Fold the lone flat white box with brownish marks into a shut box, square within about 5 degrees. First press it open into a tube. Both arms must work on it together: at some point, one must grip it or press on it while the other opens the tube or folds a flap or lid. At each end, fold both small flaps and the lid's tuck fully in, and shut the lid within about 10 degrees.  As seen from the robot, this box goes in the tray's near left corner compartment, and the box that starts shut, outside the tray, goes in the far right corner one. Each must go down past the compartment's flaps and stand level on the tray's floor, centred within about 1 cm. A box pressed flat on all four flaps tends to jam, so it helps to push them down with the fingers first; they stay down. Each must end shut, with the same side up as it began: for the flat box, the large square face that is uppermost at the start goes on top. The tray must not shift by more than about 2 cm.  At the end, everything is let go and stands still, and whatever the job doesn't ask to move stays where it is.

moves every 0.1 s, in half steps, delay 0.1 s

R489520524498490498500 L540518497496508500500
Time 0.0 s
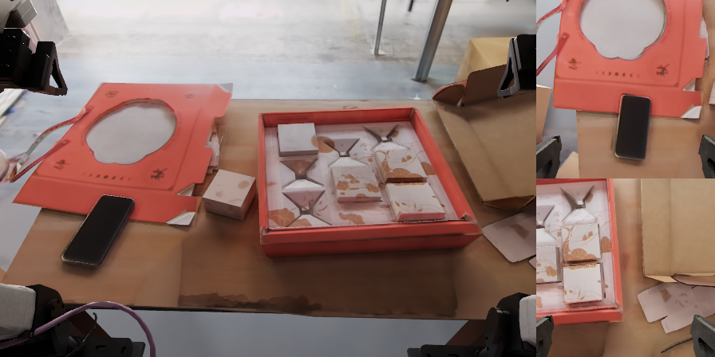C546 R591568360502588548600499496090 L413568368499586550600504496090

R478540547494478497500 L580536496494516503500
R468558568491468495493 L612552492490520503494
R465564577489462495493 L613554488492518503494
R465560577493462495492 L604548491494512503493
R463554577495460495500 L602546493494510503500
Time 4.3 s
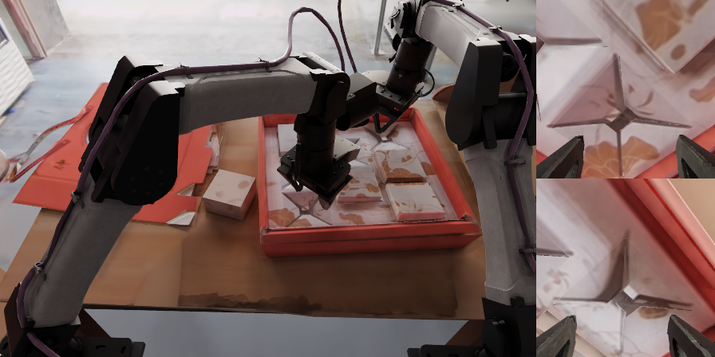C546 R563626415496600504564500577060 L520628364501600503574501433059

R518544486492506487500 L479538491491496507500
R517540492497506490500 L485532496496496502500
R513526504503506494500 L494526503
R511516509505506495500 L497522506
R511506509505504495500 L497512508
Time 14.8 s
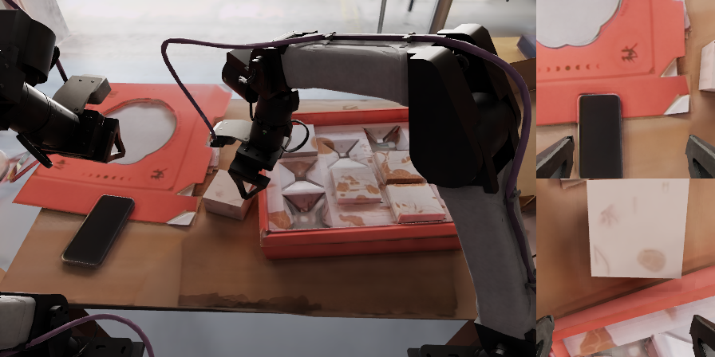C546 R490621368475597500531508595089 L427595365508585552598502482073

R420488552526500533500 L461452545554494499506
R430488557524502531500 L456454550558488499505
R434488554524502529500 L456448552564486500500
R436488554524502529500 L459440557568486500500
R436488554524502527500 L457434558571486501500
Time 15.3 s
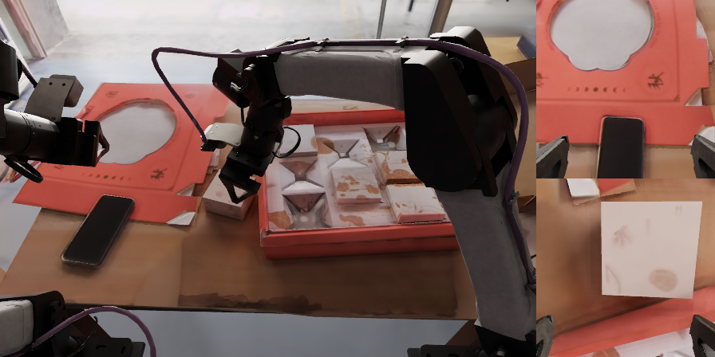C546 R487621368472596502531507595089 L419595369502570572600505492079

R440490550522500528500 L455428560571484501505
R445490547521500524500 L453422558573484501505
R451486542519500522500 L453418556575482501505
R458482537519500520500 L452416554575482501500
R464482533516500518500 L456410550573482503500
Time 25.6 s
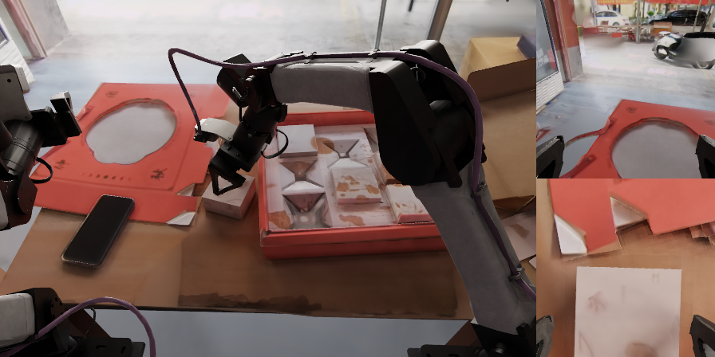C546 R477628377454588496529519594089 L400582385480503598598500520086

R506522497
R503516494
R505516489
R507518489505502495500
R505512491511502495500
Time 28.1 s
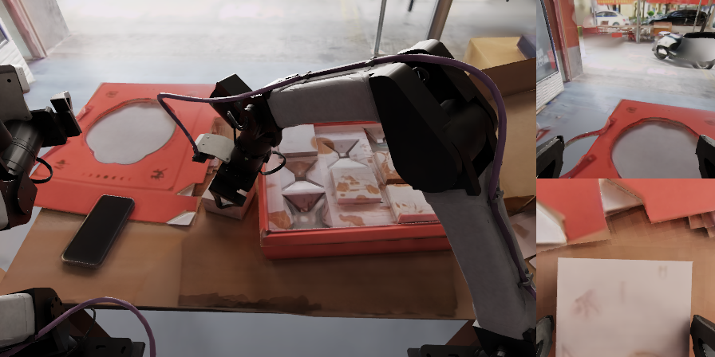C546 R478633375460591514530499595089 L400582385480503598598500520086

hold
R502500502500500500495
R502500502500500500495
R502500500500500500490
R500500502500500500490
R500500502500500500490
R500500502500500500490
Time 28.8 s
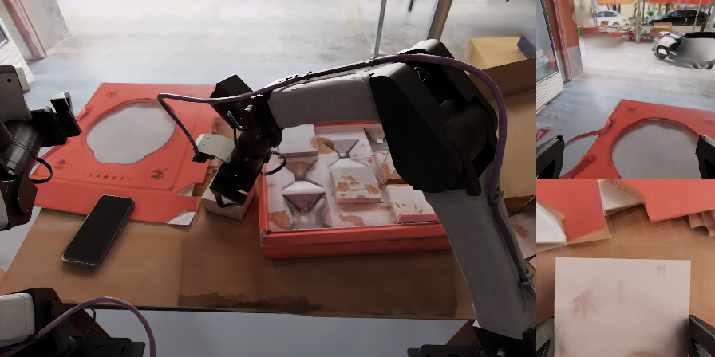C546 R478633375460591514530499595082 L400582385480503598598500520086

R500500502500500500495
R500500502500500500495
R500498502500500500495
R500500502500500500505
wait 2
R496484500
R492472499
R486438500500500504500
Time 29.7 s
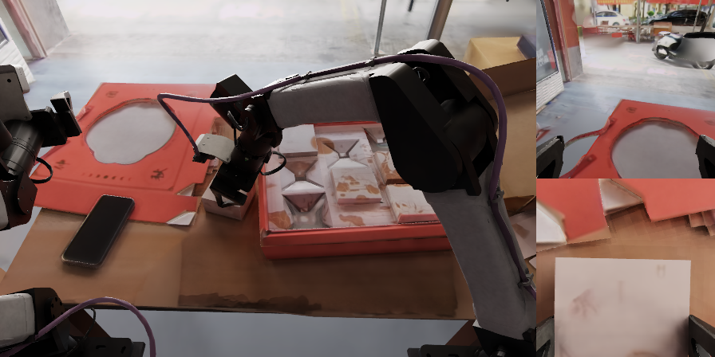C546 R478632375461591513530499595082 L400582385480503598598500520086

R482410500503500506500
R481390496501500508500
R485382490501500508500
R490396485499500506500
R497416478497498504500
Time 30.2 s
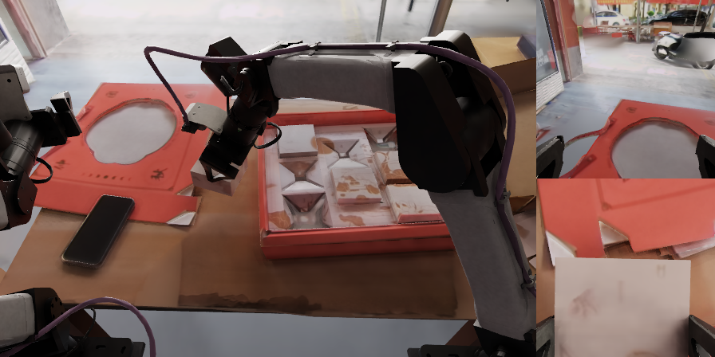C546 R475612378455588518531496595082 L400582385480503598598500520086

R503446477494498503500
R509464477492498501500
R533478492492510499500
R558482511494522497500
R569484518494526497500
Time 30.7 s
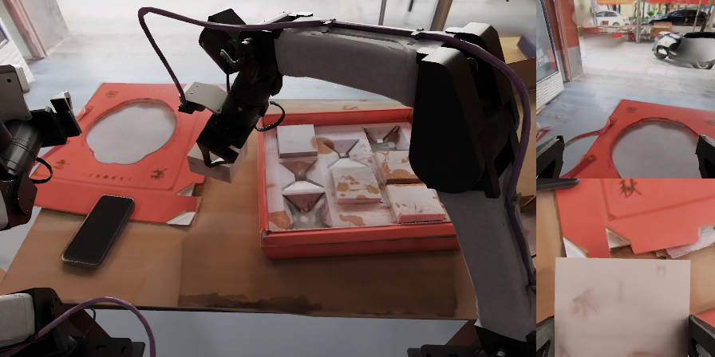C546 R477605377455588518533498594082 L400582385480503598598500520086

R584494528493534493500
R587504532493536489500
R580510524493534489500
R582512524493536489500
R586508524495536489500
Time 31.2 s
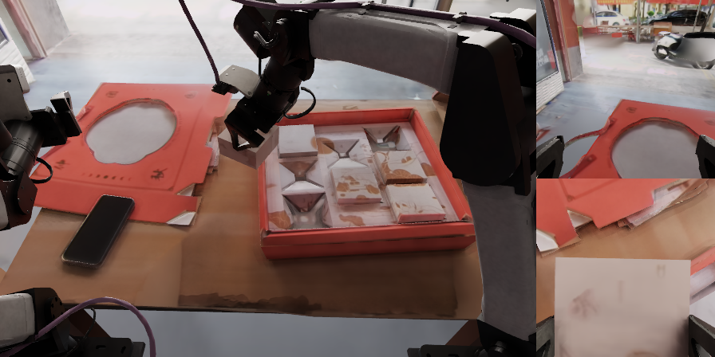C546 R493603383463590524552498585082 L400582385480503598598500520086

R582504524495536489500
R584504526495536489500
R586506528495536489500
R583508522495534489500
R588510523495536489500
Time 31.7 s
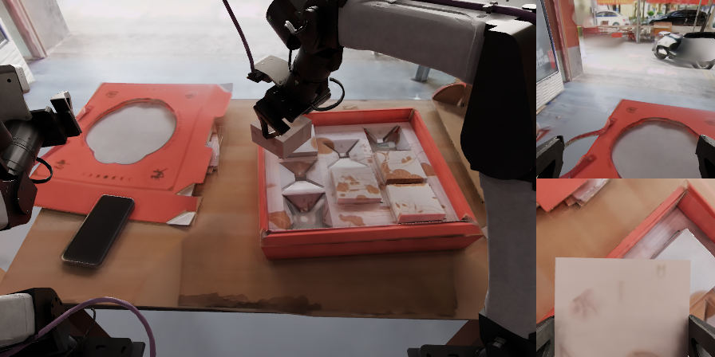C546 R508603390474592530570497572082 L400582385480503598598500520086

R590510523495536489500
R588510523495536489500
R590512525495536489500
R590512525495534489500
R590512525495534491500
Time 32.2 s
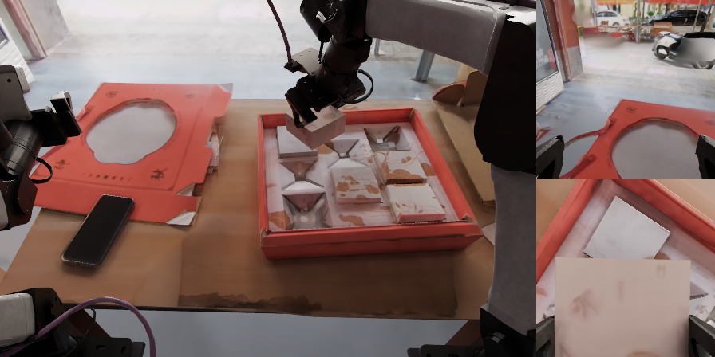C546 R525603396485593533584494555082 L400582385480503598598500520086

R590514527495534491500
R590516527495534493500
R588518529495534493500
R561516521495524493500
R561520523495524493500
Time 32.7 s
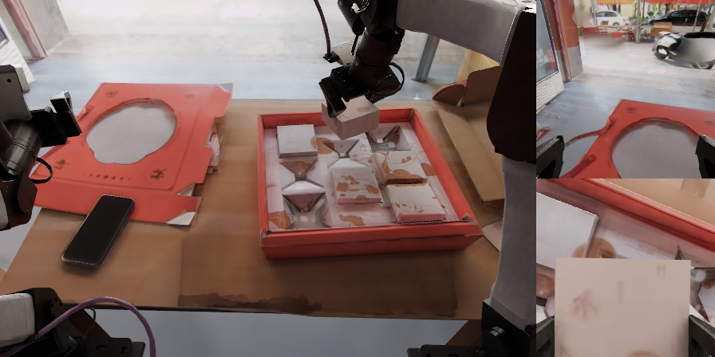C546 R542603402495594534593492536082 L400582385480503598598500520086

R566522528495526493500
R577528535495530491500
R564532526493524491500
R568534526493526491500
R568532526493526491500
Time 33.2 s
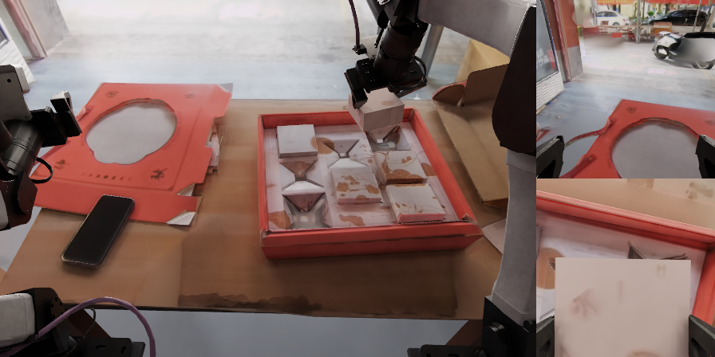C546 R555604407503594535597489521082 L400582385480503598598500520086

R566530530493526493500
R560530527493524493500
R542544515491516493500
R521554504491510495500
R508560501491504495500
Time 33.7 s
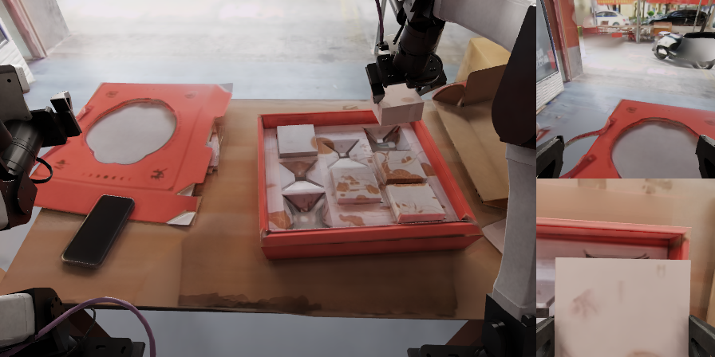C546 R565605412509594534599488509082 L400582385480503598598500520086

R500558500492502497500
R500552502494502497500
R500550504496502497500
R500554502496502497500
R500554502494502497500
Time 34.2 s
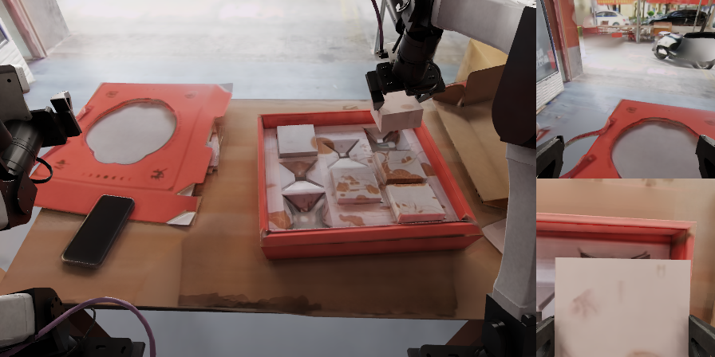C546 R565610411509594533599488508082 L400582385480503598598500520086

R500550504496502497500
R500546504
R500546502496502497500
R500538500494502497500
R500532502496502497500
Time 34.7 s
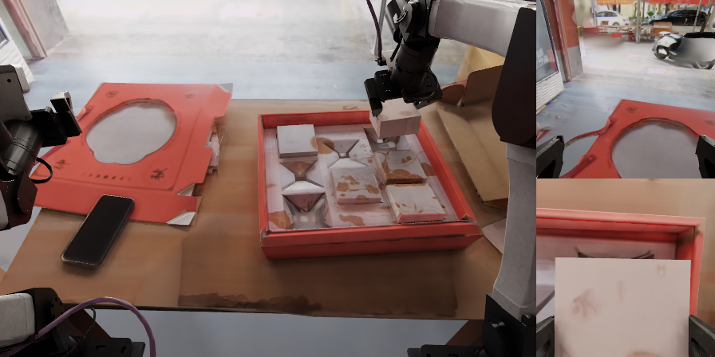C546 R565613411509594533599488508082 L400582385480503598598500520086

R500532502496500497500
R500532502496500497500
R502532500494500497500
R502532498494500497500
R500526496494500497500
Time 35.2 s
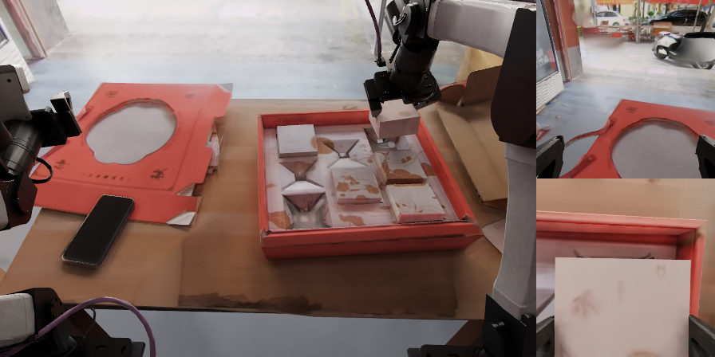C546 R565615412509594533599487508082 L400582385480503598598500520086

R500512498
hold
R498496500
R498496500
R498496500
R498496500
R498496500
R500496500
R500496500
R500496500
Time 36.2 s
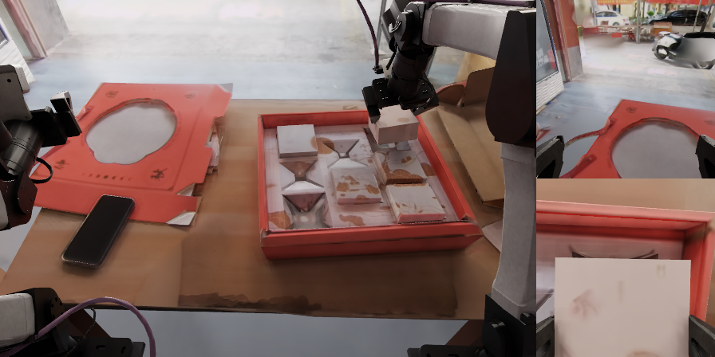C546 R565617411510595531599486508082 L400582385480503598598500520086

R500496500
R498500500
R496506500
R496512500
R496518500
R498524500
R500530500
R498528500
R496524502
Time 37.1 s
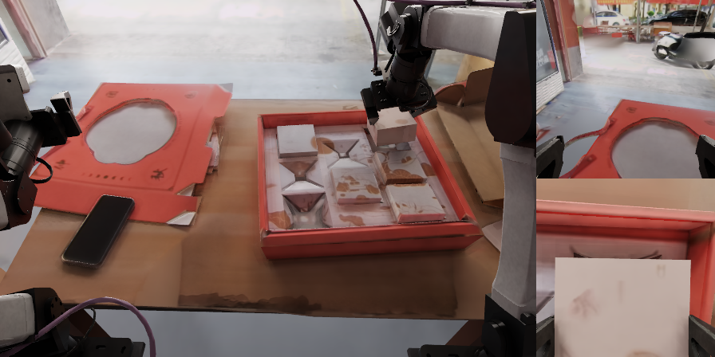C546 R564619411510594531599486508082 L400582385480503598598500520086

R493520505
R489518507
R489516509
R491510511
R497506508505502505500
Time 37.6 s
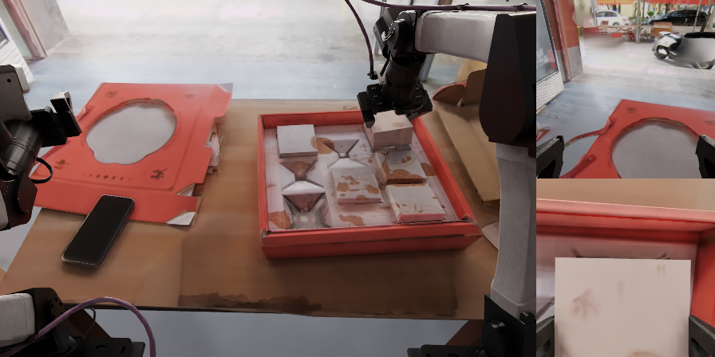C546 R563621412511595531599486508082 L400582385480503598598500520086

R498508502507500509500
R500510500510500513500
R502508498512500515500
R500494502516500516500
R498484502516498518500
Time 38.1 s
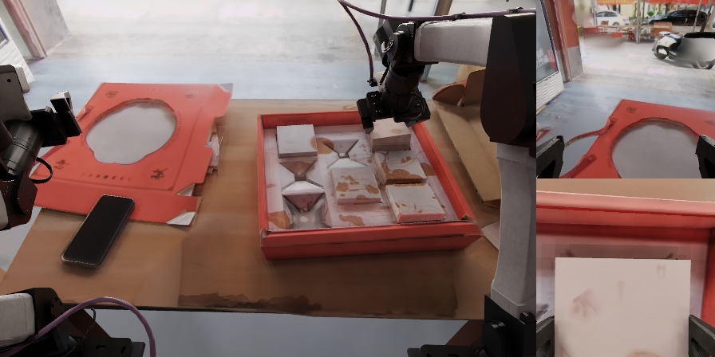C546 R564626412509594533599488507082 L400582385480503598598500520086

R499482504516498518500
R497482504516498516500
R497484504514498514500
R497482504514498514500
R497480504514498512500
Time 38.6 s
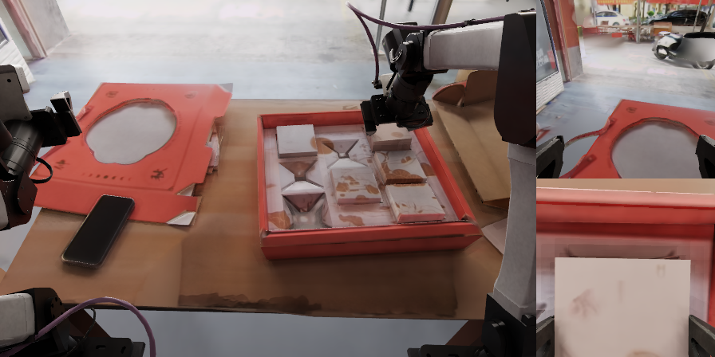C546 R564627411503593537600494506082 L400582385480503598598500520086

R497478504511498511500
R497478506511498509500
R499478506509498507500
R499478504509498507500
R499480504509498507500
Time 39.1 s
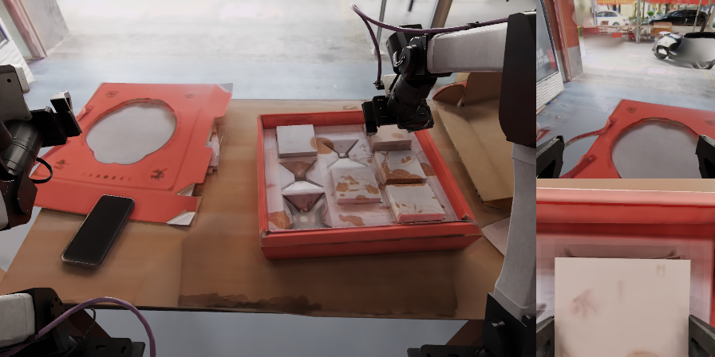C546 R564626411501592539600496506082 L400582385480503598598500520086

R499484504507498505500
R498494502
hold
hold
hold
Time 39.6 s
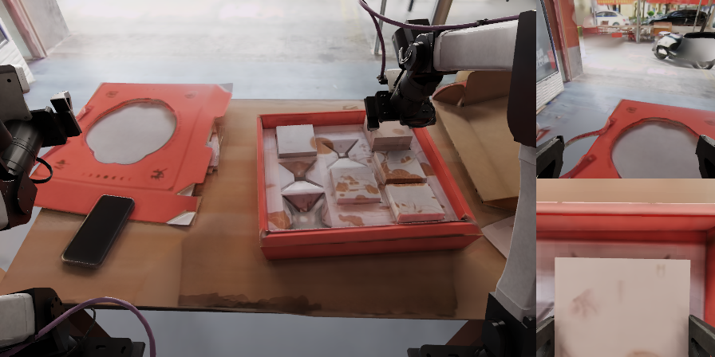C546 R564624412498591542600499507082 L400582385480503598598500520086

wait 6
R500508500
R500514500
R500520500
R500522500
R500524500
R500528500
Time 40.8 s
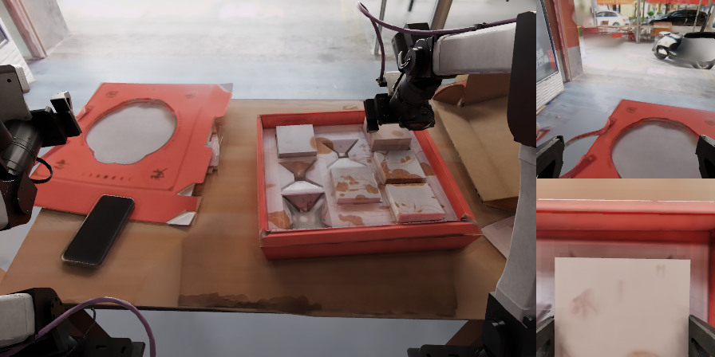C546 R564626412498590543600499507082 L400582385480503598598500520086

R500526500
R500528500
R500532498
R500532498
R500530498
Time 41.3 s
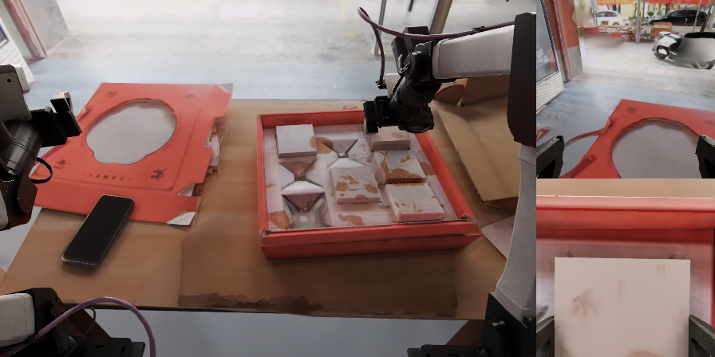C546 R564627412498590544600499507082 L400582385480503598598500520086

R500526498494502499500
R500526498494502499500
R500526498494502499500
R500522498
R500514498
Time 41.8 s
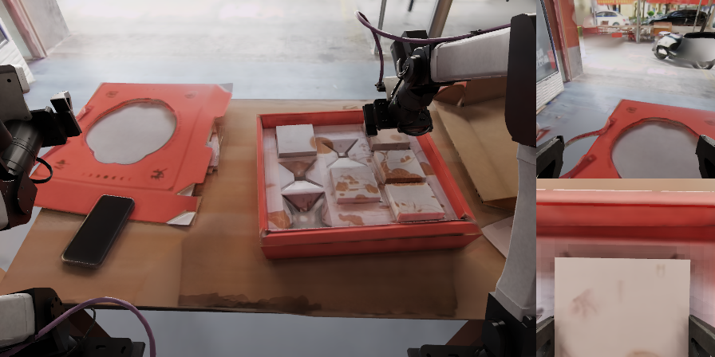C546 R564630412498590543600499507082 L400582385480503598598500520086

R500504498
hold
hold
hold
R500500498
R498504498
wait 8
R500500500500498500514
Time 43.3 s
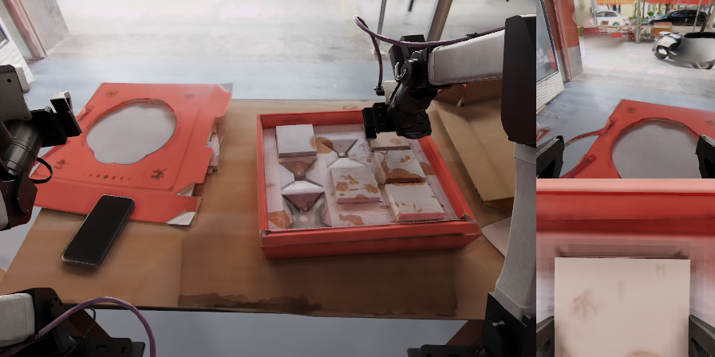C546 R564631412498591542600499506082 L400582385480503598598500520086

R498500500500498500509
R500502500500498500507
hold
R504500500
R504500500
R504488500
R504476500
R504452501
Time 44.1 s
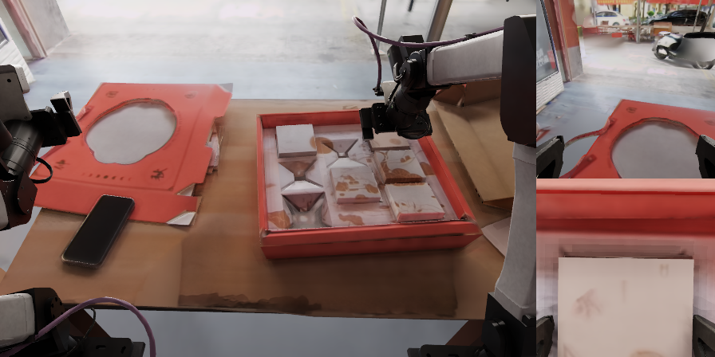C546 R564631411498591541600499507089 L400582385480503598598500520086

R504426501
R504406503
R504398498
R528404450500518500500
R551410405498534502500
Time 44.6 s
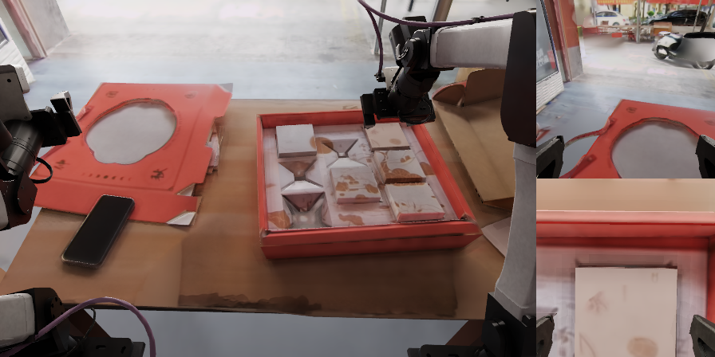C546 R563621413498591541600499506089 L400582385480503598598500520086

R569418371494548503500
R578430361492558503500
R584440365492562503500
R584450361490564503500
R582458361488564503500
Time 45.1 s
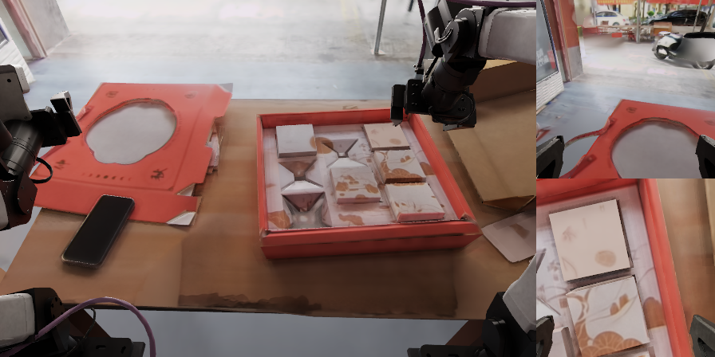C546 R575607389507592538597502477089 L400582385480503598598500520086

R580462363488564503500
R581480369488566501500
R579494373486568502500
R580514383486570502500
R580526393486570504500
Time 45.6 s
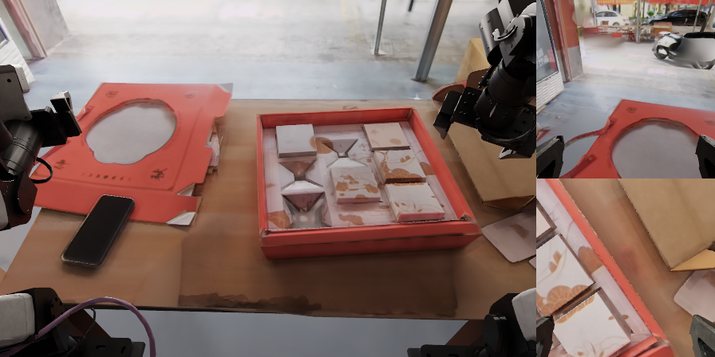C546 R589603367517594528581503441089 L400582385480503598598500520086

R580536399488570503500
R579538406488570503500
R576540410490570501500
R572540415490568501500
R551556437494550499500
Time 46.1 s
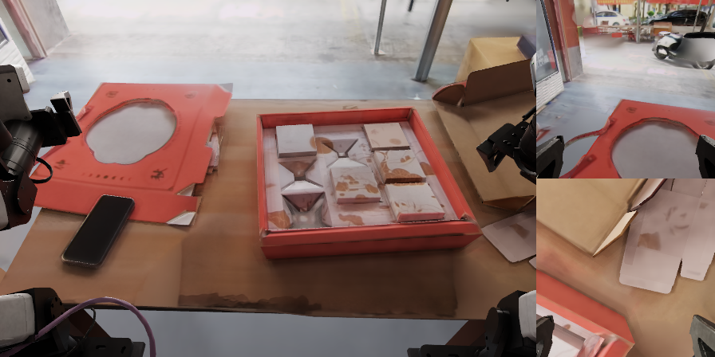C546 R604613351521597510548499412089 L400582385480503598598500520086

R530568462500530496500
R514562482501514494500
R511550495503508494500
R514524502505506493500
R514510500503506494500
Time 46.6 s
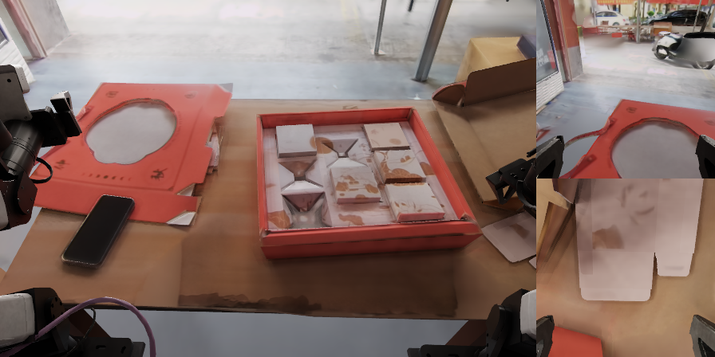C546 R607624346521597506538498407089 L400582385480503598598500520086

R511500495501506494500
R509500491499506494500
R508500487498506496500
R508500485498506496500
R506500487498504496500
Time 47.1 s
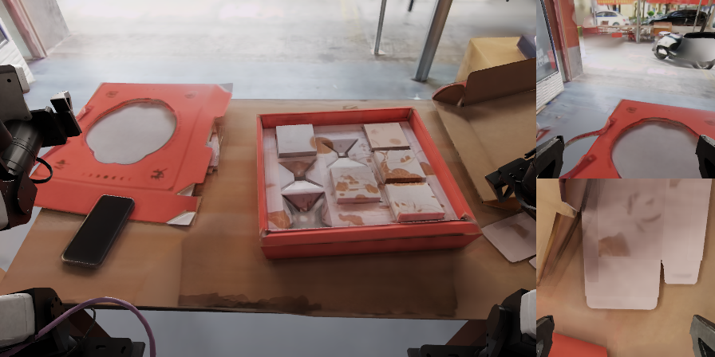C546 R608624347523597508537499407089 L400582385480503598598500520086

R503500490
R501496494
R501496496
R500496498
hold
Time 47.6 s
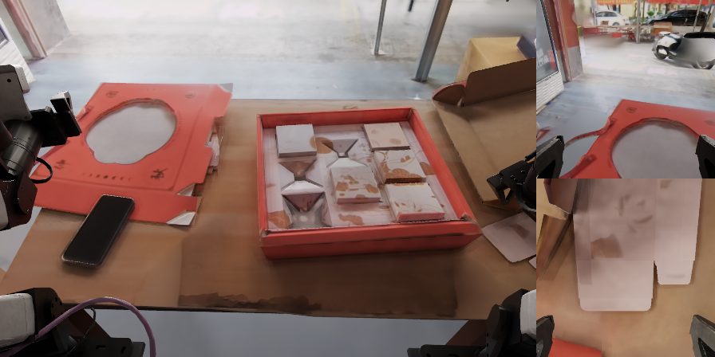C546 R608624346525597507535498407089 L400582385480503598598500520086

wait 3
R496514502498498502500
R495530505
R493542507499498506500
R493552511497498506500
R492552517499498508500
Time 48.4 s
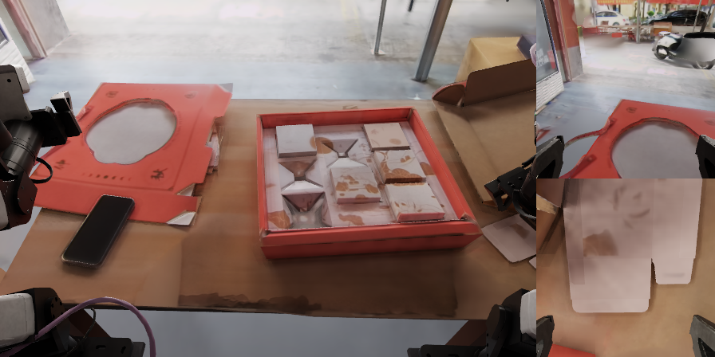C546 R608629345524597504535496407089 L400582385480503598598500520086

R490548519501496508500
R490534519503496508500
R492528517505496505500
R492524515505496505500
R491528511502496504500
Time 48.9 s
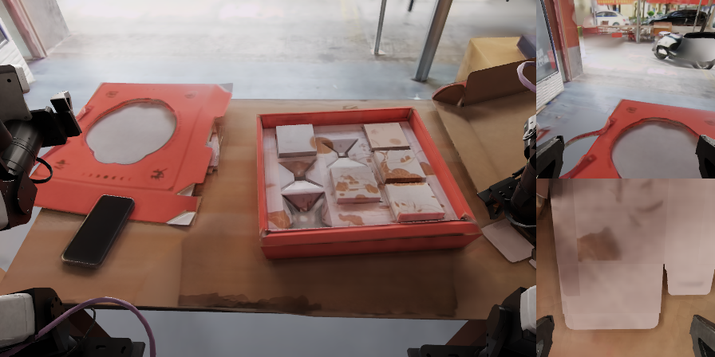C546 R608635346522597505536496407089 L400582385480503598598500520086

R491528509
R493522511
R493518511
R493516511
R491518507
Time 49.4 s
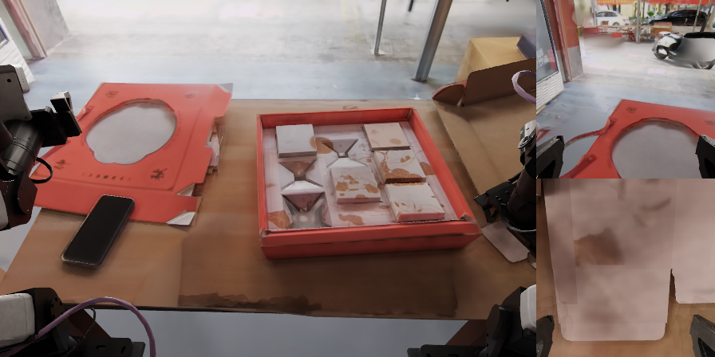C546 R608638346523597505536497407089 L400582385480503598598500520086

R491520505499496506500
R491520505499496506500
R491522505501496506500
R491518505
R491514505
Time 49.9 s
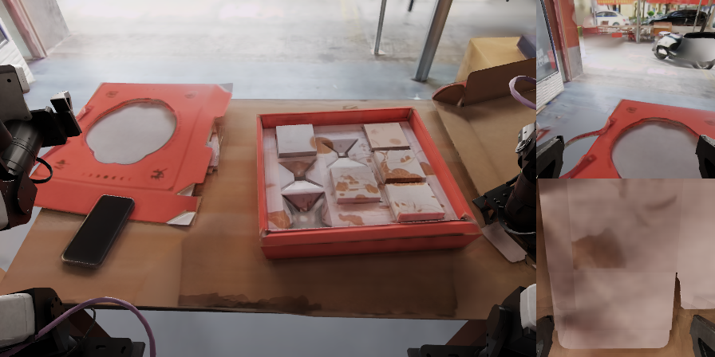C546 R607640346522597505536497407089 L400582385480503598598500520086

R493510507
R493510507
R491510505
R491510505
R492508503
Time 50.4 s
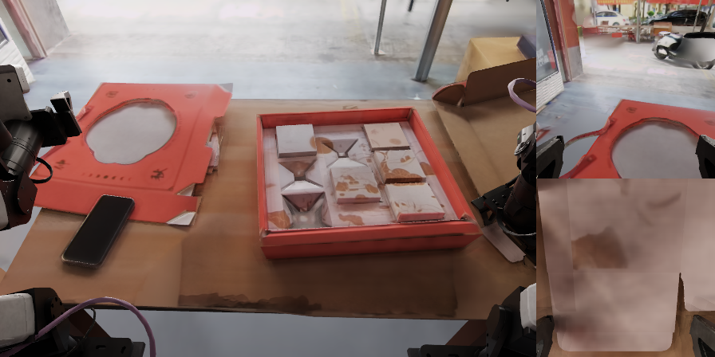C546 R607641347522597506536497407089 L400582385480503598598500520086

R495506505
R494504503
R494504503
R496504502
R496504502
R496504502
R496504502
R494504503
R494504503
R496504502
R496504502
R496504502498500502495
R496504502498500502495
R496504500498500502492
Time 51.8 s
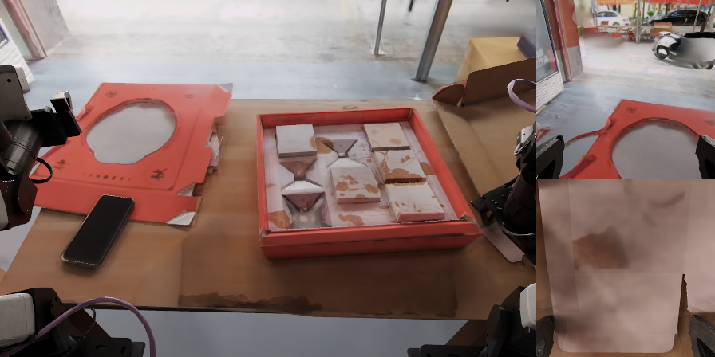C546 R607641347521598506536498407085 L400582385480503598598500520086

R496504499498500500492
R498502496498500500492
R498502496498500500492
R495502495498500500495
R497502494498500500495
